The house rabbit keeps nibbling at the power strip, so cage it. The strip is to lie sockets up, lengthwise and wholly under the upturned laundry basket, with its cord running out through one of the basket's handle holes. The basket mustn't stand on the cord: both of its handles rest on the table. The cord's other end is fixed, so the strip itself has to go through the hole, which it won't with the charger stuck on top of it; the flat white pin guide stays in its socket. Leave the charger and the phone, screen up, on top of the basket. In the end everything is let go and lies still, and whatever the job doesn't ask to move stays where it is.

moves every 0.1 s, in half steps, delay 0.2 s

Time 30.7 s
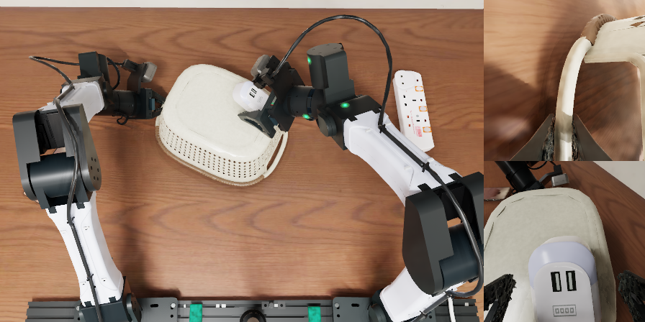C572 R506683347425556536545503589092 L461720359575561526566432469012

R497490505
R497492505
R519472494
R540454481
R563442474503502501500
R573430473507502502500
R551450476507500502500
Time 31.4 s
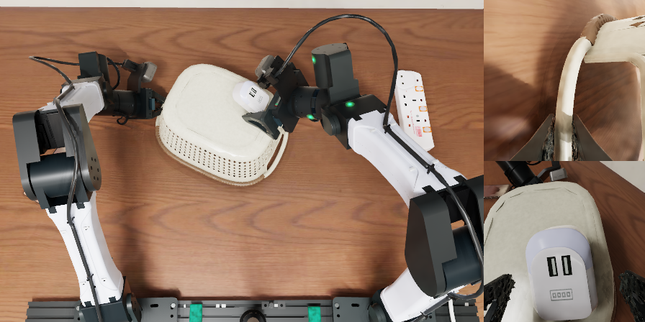C572 R513679345427557537548504588092 L461720359575560526566432469012

R554476479504504499500
R566496477497510497500
R557498480497510497500
R560494485499514496500
R568498483498516492500
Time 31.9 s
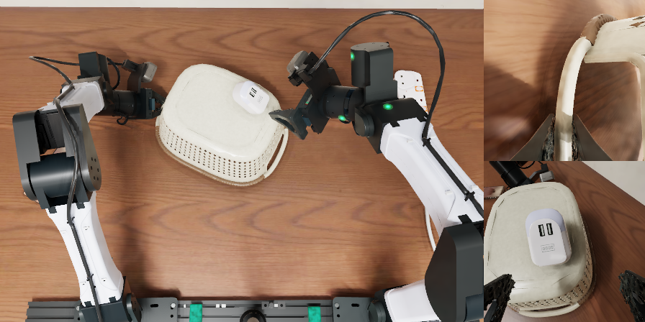C572 R525675343430558542554503584092 L461720359575561526566432469012

R561502487498514492500
R568504491500518492500
R574510487500520492500
R563508487498518494500
R565510488500520494500
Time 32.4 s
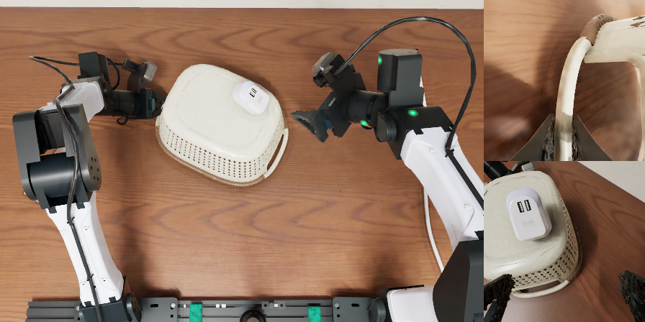C572 R538676342438561549564503577092 L461720359575561526566432469012

R573516485500522494500
R562514489500518494500
R565512492503522495500
R570514490503524497500
R560512490501520497500
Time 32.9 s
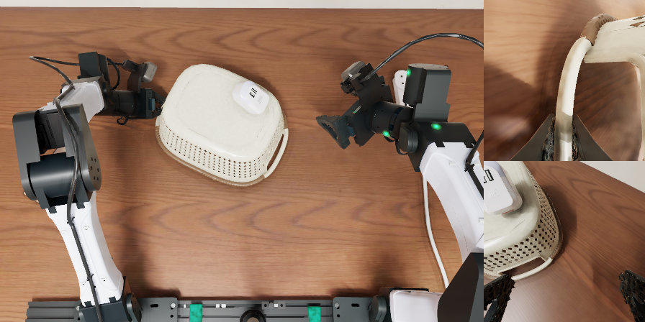C572 R548679341446563555573502569092 L461720359575561526566432469012

R562516491501524497500
R568522491504526499500
R559518488500522500500
R561524487501524502500
R565524488504528501500
